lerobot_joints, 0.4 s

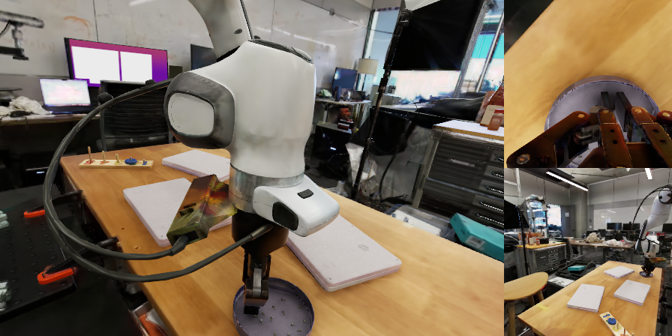R joints -14 29 -26 -137 39 159 -30, 332 -346 15, 0 0 -100, 70 71 0, 8. Camera 107 -541 333, 67 66 -34, 72 -69 8
{"j1.pos": -14.3, "j2.pos": 29.1, "j3.pos": -26.1, "j4.pos": -136.5, "j5.pos": 39.1, "j6.pos": 159.1, "j7.pos": -29.6, "grip.pos": 9}

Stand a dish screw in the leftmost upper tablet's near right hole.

{"j1.pos": -14.1, "j2.pos": 29.6, "j3.pos": -25.9, "j4.pos": -136.5, "j5.pos": 39.5, "j6.pos": 159.6, "j7.pos": -29.5, "grip.pos": 0}
